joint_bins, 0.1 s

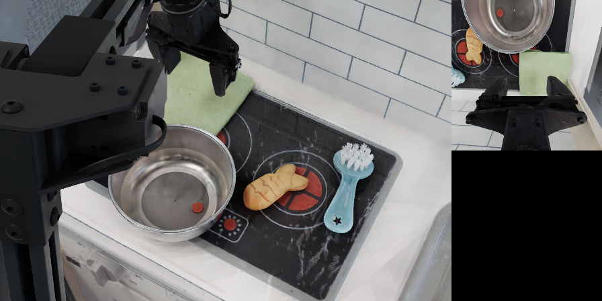R joints 24 22 1 -7 65 25, 347 130 93, 5 -9 -99, -1 100 -9, 56. Camera -5 -124 611, 46 29 -84, 53 -85 0

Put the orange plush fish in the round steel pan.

125 125 133 130 126 130 255
